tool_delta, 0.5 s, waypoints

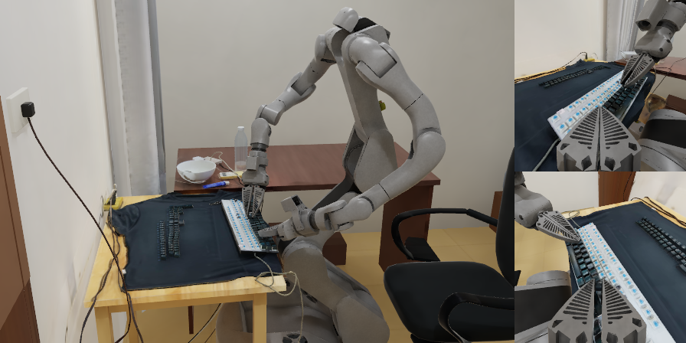R -25 828 1811, -12 82 -56, -97 1 22, 14. L 16 831 1658, -69 46 56, 63 1 78, 0. Camera 874, 0 34 94, 100 0 0

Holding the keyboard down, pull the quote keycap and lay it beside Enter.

R504499497500500499493 L496500499500499499500
